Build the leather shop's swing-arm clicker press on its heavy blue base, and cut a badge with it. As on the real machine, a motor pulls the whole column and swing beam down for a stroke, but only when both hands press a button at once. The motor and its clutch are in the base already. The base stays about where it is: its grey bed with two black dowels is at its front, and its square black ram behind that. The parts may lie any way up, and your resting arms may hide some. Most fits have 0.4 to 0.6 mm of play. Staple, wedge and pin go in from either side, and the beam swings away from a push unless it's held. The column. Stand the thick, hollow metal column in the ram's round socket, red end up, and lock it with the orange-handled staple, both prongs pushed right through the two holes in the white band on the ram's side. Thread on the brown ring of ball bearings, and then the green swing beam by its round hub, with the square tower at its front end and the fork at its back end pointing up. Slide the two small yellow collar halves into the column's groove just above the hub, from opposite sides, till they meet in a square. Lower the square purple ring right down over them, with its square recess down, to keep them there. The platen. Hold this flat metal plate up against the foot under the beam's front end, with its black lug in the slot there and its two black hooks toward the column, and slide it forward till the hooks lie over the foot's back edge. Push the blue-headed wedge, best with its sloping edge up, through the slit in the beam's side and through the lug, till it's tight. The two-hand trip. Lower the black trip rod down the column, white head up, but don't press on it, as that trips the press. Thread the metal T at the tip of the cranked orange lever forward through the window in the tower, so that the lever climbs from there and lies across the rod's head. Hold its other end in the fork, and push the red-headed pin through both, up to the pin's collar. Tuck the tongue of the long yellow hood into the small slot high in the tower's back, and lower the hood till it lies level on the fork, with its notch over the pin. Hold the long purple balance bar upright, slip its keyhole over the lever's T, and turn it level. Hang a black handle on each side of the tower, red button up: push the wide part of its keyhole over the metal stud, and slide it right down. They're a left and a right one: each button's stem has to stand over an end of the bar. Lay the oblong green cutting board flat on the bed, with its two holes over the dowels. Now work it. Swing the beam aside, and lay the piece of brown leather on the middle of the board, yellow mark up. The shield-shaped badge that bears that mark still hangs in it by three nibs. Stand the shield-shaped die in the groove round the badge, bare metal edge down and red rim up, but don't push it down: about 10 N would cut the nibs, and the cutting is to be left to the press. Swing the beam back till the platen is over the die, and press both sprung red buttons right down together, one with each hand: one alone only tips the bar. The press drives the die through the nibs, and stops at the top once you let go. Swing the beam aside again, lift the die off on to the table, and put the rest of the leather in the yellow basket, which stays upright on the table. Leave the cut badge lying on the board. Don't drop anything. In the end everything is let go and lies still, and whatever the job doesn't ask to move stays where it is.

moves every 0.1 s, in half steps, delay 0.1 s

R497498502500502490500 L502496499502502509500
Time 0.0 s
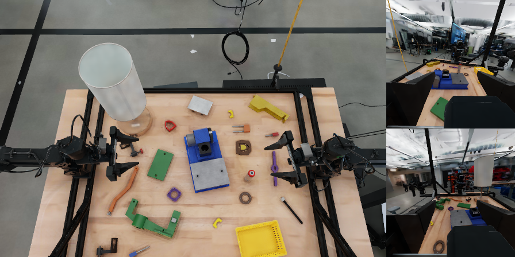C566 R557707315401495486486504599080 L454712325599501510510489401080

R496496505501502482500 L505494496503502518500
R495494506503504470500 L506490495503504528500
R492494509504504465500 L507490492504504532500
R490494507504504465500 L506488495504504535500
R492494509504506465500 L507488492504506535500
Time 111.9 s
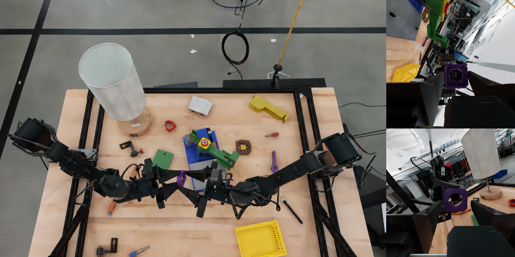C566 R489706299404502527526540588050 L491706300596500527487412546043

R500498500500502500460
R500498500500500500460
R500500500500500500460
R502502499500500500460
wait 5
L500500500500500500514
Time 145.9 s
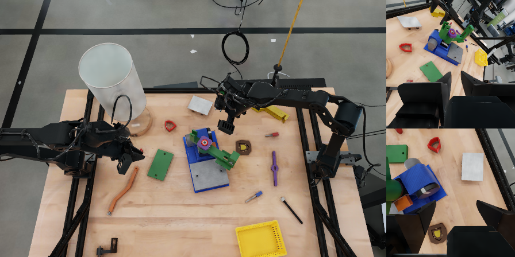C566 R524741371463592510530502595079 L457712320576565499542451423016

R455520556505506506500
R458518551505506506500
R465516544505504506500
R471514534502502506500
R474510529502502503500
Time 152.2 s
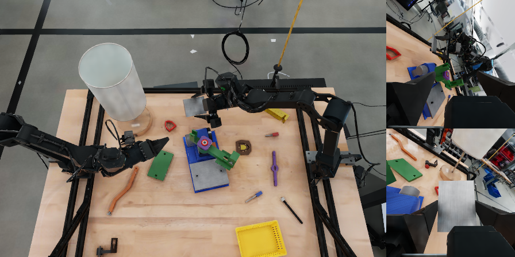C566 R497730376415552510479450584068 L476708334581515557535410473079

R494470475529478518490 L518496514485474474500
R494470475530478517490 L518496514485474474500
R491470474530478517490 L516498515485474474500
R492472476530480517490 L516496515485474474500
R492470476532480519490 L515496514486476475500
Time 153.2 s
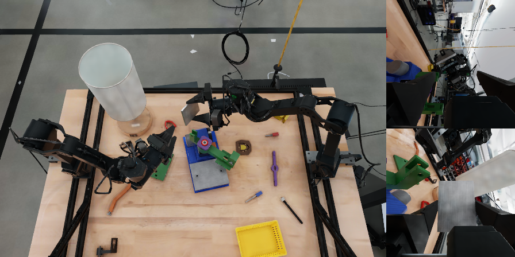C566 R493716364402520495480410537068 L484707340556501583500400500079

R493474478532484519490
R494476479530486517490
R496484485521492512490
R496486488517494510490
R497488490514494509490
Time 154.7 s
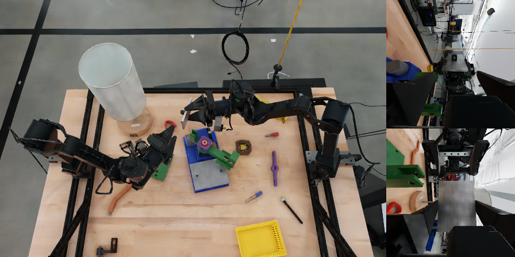C566 R490706356402501482499400497068 L484707341555501584500400501079

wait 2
L510502513
L518502524503500500500
L517500522
L515498516
L514500515
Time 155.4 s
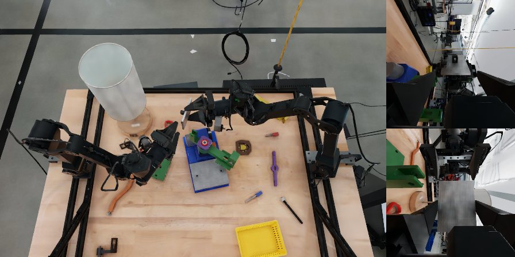C566 R490706356402501481500400497068 L486707344555500584500400500079

L511500514
L508500511
L506498508
L506500508
L506500508
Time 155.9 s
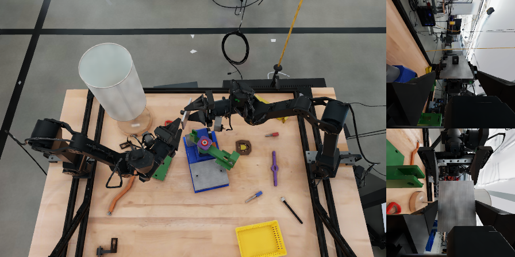C566 R490706356402501481500400497068 L488707347555500584500400500079

L506500508
L506498508
L505498506
hold
hold
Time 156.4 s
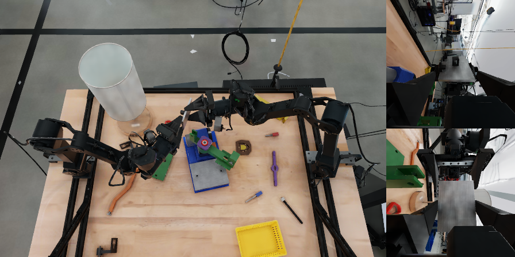C566 R490706356402501481500400497068 L489707349555500584500400500079

hold
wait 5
L500502500502500499460
L500502500502500499460
L500502500500500500460
L500500500500500500460
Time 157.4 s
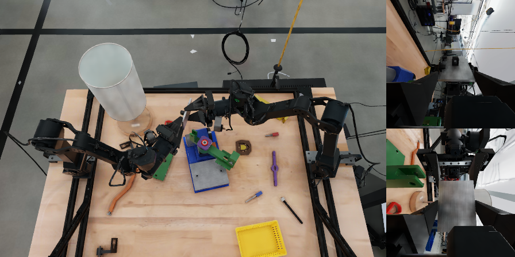C566 R490707356402501481499400497068 L490707349555499584499400500068

L500498500500500500460
hold
hold
hold
hold
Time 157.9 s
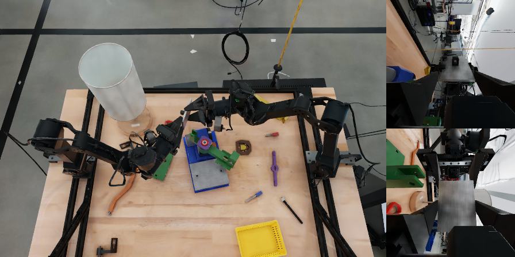C566 R490707356402501481499400497068 L490707349555499584499400500068

hold
R502500499500500500514
R501502502500502500513
R500502500499500498511
hold
R500504500
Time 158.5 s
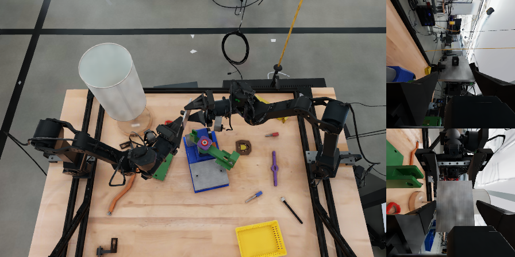C566 R490706356402501482500400497079 L490707349555499584500400500068

hold
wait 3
R521502504
R540502507
R556504501492504496500
R560504490486506491500
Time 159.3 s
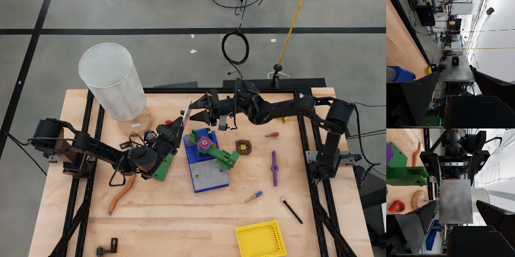C566 R495706357402502482499400498079 L490707349555499584500400500068

R557504480476510485500
R552502473471514482500
R550506470469514478500 L490510483502504509490
R549506469470514480500 L480520467504508519490
R549504469470514480500 L470528453508514527490
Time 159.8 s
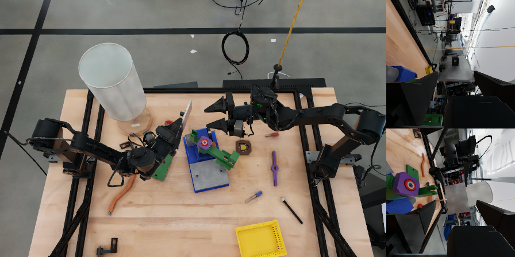C566 R509706351401512490486403520079 L489708347557501582503400499068

R548504467472514479500 L465530446508518531490
R530502480483510488500 L476520465506512521490
R533504478483510488500 L478520464507512520490
R544504472477514482500 L471524454510516523490
R530504477482508486500 L479518466508512517490
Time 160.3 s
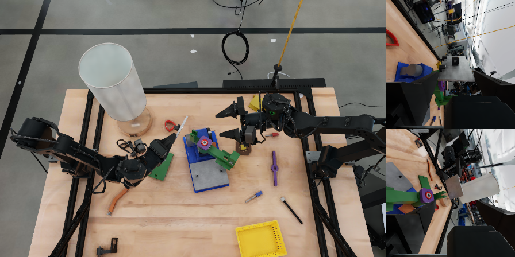C566 R519706344403525496476412540079 L482714336566509575523403491068

R533506478484510485500 L480518467509512518490
R547502470478512481500 L472524456512516523490
R560504460475514476500 L469530446516520528490
R561508462474516475500 L473530448519520528490
R560504460478516474500 L483528453518518527490
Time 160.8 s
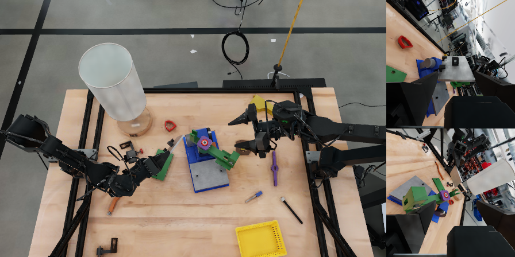C566 R531707336409541500467426559079 L475720325574516566540411476068

R562506459480514473500 L488528457519516526490
R543504471487510482500 L494518472513510518490
R543506471490508483500 L501518474515506516490
R552508466487508480500 L507524472518506521490
R544506472491506484500 L506520475516506518490
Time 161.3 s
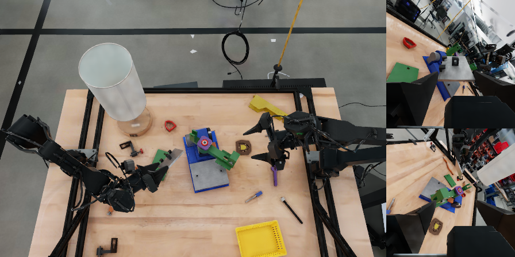C566 R544708327418558502461442572079 L473726316577521560552425460068

R536514478495506486500 L516522478517504520490
R536522475495504486500 L525526474522500523490
R524516485497502490500 L540530473526498528490
R508506497 L546530478526494528490
L559528486526492528490
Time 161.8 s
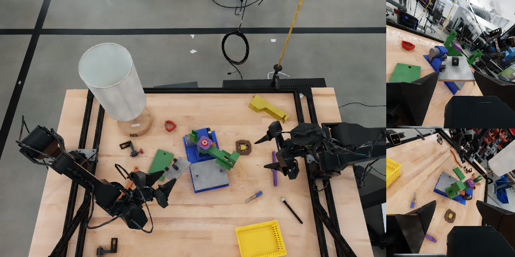C566 R552712322425567502458451576079 L479732309573526563565446447068

L566526491525490526490
L542516496515494516490
L542514496514492515490
L555520497517490520490
L548516497516492518490
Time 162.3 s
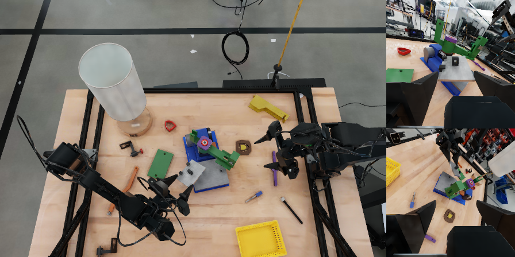C566 R552712322425567502458450576079 L492738307563527572577469444068

L547518500514494519490
L559518499516492521490
L550516500513494518490
L541514502511496514490
L538514501511496514490
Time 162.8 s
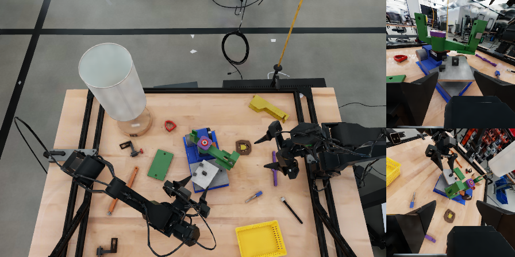C566 R552712322425567502458450576079 L505743307554528579584489446068

L537512502511496514490
L531510504510496510490
L517506502506498505490
L510504507
L510506513
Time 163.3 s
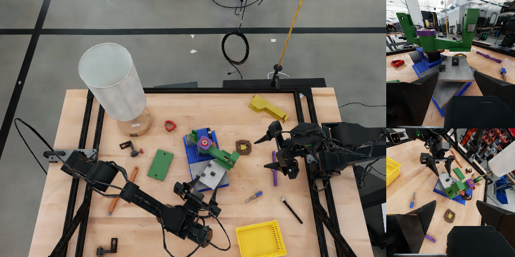C566 R552712322425567502458450576079 L511746308550527582585501448068

L510506513
L508506511
L506506508
L506504508
L506504508501498502490
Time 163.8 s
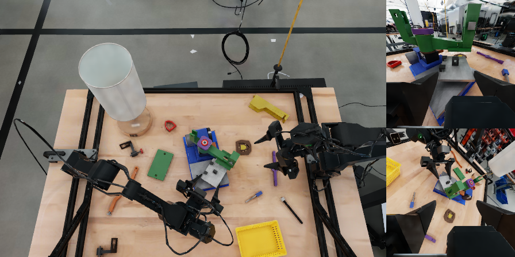C566 R552712322425567502458450576079 L514747310550527582585501448068

L506504508
L505504506
L501504504
hold
hold
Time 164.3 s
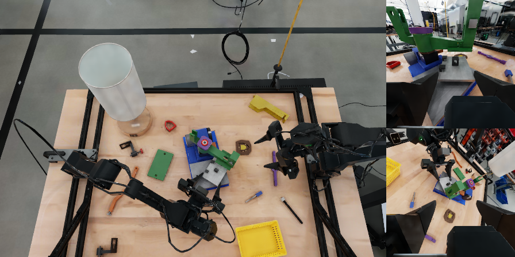C566 R552712322425567502458450576079 L515747312549527583586502449068

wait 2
L506500508
L512498516
L514498522
L514498522
L513498520
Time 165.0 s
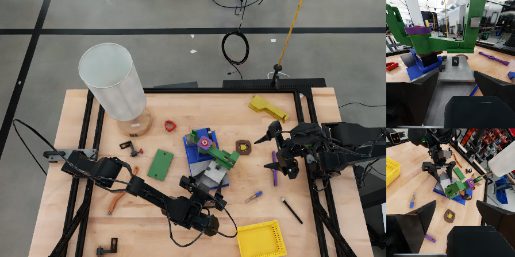C566 R552712322425567502458450576079 L516748315549527583586502449068

L513498520
L508498511
L508496511
L507498512
L507498512
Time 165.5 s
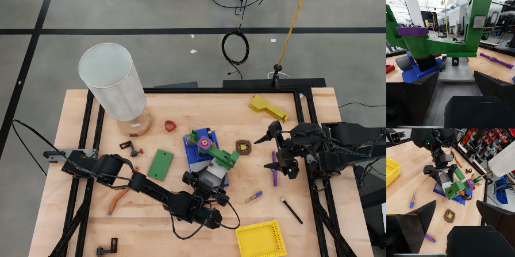C566 R552712322425567502458450576079 L519747318549527583586502449068

L504498509
L505498506
L506500508501502502490
L506498508
L506500511
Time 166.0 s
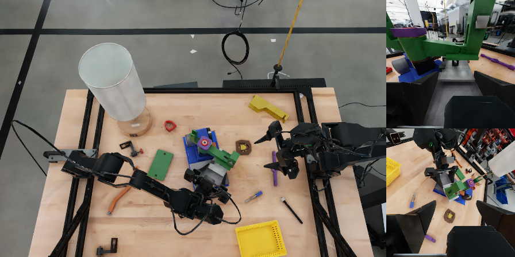C566 R552712322425567502458450576079 L520747321550527583585503448068

L505498506
L502498506
hold
hold
hold
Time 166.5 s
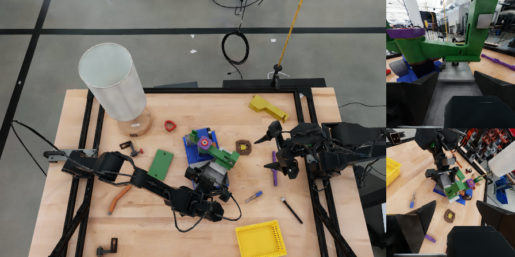C566 R552712322425567502457450576079 L521747322550527583585503448068

L502494499
L500490500
L500488500
L500488500
L500490500500498500490
L500488500
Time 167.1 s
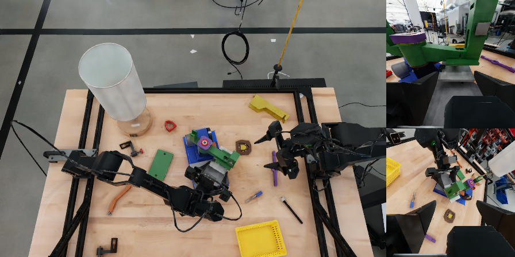C566 R552712322425567502457450576079 L521745322550527583585503448068

L502492499
hold
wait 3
L500494500
L498492501
L499490498
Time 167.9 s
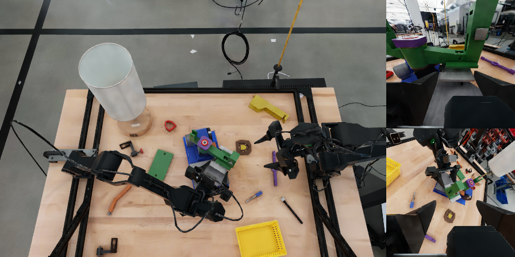C566 R552712322425567502457450576079 L521744322549527583586503449068

L500488497
L502488499
L500488500
L500494500
hold
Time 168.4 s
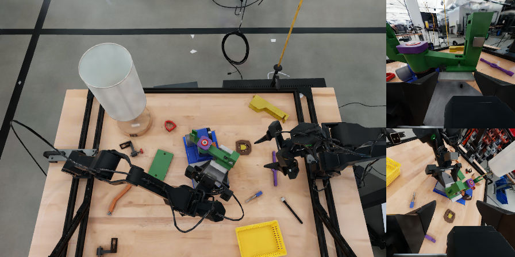C566 R552712322425567502457450576079 L521741322549527583586503448068

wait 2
L503498498
L506496495499500498490
L508498494
L509498496
L511496494
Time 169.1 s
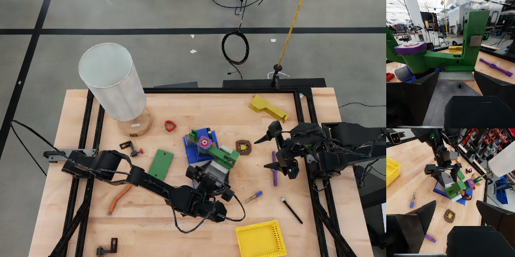C566 R552712322425567502457450576079 L522741321549527583586503449068

L506496495
L504498495
hold
hold
hold
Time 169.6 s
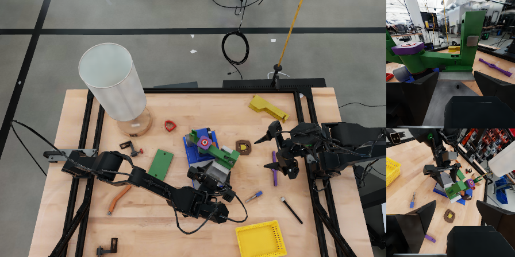C566 R552712322425567502457450576079 L523741321549527583586503449068

hold
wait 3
R506522488494500495460
R513542478487498490460
R517560470482498483463
R517564470481500482482
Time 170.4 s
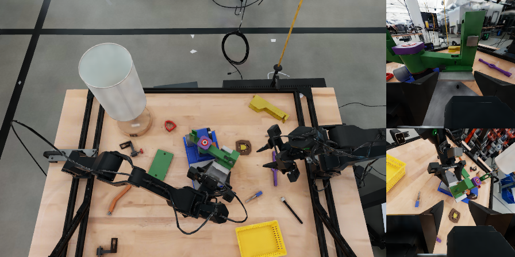C566 R554717319429570497455457578042 L523741321549527583586503449068

R515554474484500485493
R515552474484500485500
R518558471484500482500
R515554474485500484500
R515556474487500482500
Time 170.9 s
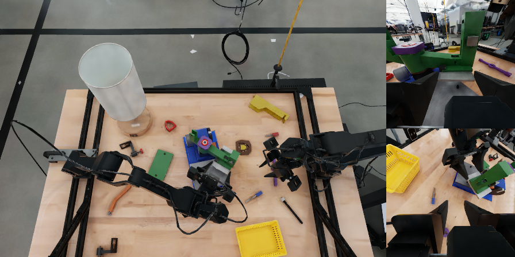C566 R558731312440579487450476583030 L523741321549527583586503449068

R517560472486500481500
R517554472487500482500
R513544478488502484500
R511538482490502487500
R511534484493500488500
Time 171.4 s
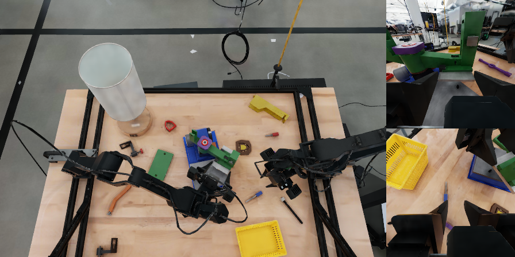C566 R562744306452585478448492585030 L523741321549527583586503449068

R508528487496500491500
R506518491496500495500
R505516494496502495500
R505514494496502495500
R502512493496500495500
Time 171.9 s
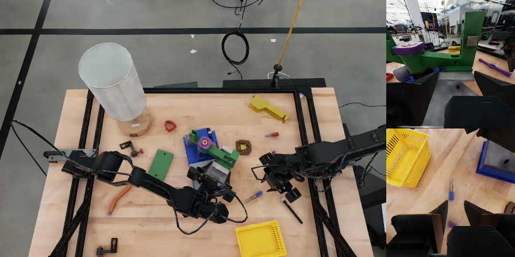C566 R564750303457587475448499585030 L523741321549527583586503449068

R502510493
R504510495499500496500
R503510498
R503510498498502497500
R502508496
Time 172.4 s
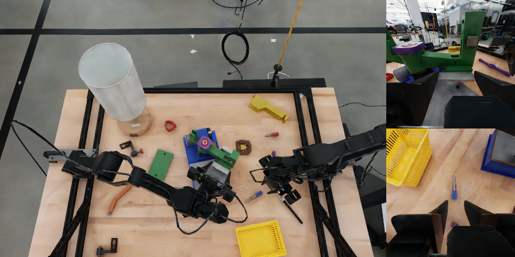C566 R564752302460588474448502585030 L523741321549527583586503449068

R502504499
hold
hold
hold
hold
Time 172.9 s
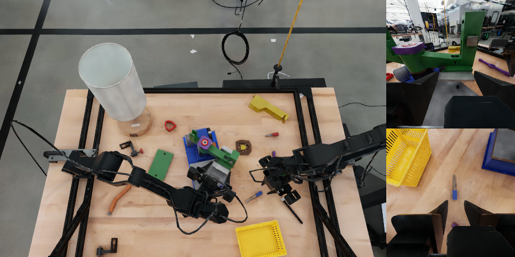C566 R565753302460588473449503586030 L523741321549527583586503449068

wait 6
R492514493
R487526490502498499500
R490524493
R492520496
R492518496
R491516494
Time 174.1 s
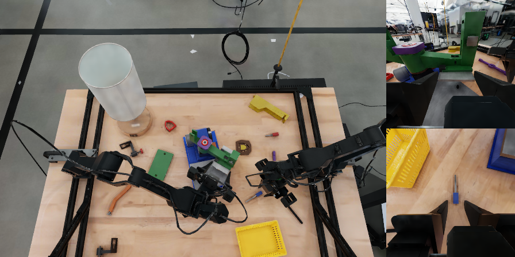C566 R562758300461588473447503585030 L523741321549527583586503449068

R494512495
R496510498
R496508498
R498508497
R496508498
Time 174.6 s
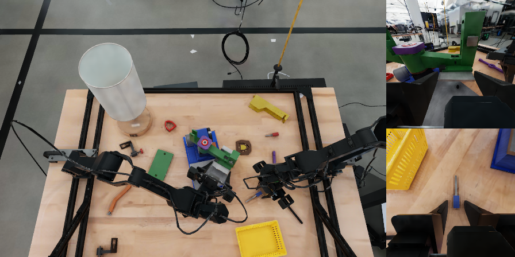C566 R561760299461588473447503585030 L523741321549527583586503449068

R496510498
R498506497
hold
hold
hold
